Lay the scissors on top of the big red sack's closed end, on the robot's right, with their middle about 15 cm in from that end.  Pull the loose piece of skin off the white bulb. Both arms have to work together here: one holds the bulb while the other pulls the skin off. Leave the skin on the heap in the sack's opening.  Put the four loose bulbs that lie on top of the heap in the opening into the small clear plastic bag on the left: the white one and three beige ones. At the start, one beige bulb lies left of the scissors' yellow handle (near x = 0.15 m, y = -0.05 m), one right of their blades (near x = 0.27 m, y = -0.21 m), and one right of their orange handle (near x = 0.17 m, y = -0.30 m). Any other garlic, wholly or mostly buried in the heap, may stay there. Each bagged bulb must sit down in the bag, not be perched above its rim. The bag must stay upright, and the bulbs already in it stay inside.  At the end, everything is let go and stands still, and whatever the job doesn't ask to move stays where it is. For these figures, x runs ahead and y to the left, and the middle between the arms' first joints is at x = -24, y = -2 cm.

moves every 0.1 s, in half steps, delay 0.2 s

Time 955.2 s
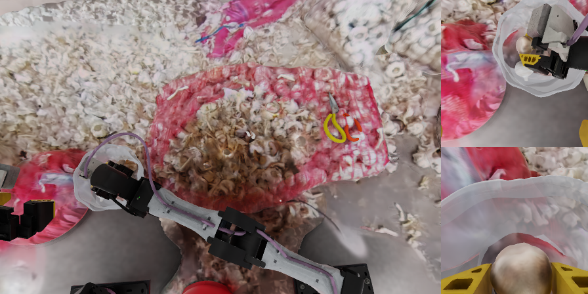C570 R408677289423553536542500591040 L399627263508587549599499485094

R498496502
R500496502
R500496502
hold
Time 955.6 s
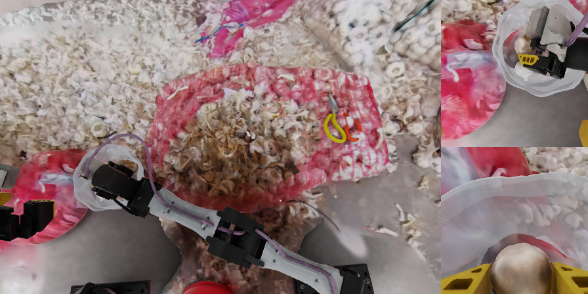C570 R407678289422551535541500591040 L399627263508587549599499485094

R500496502
hold
R500496502
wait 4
R500498502500500498514
R500498502500500498509
R502498502500500498508
hold
hold
hold
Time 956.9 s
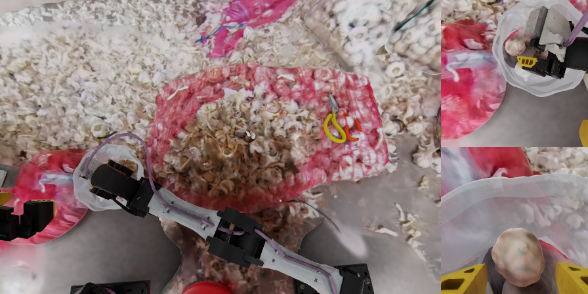C570 R407678289422552535541500591048 L399627263508587549599499485094

R500496500
R500496500
R500496500
R498462500503500506500
R496430501505500511500
R497392506508500517500
R494348511511500524500
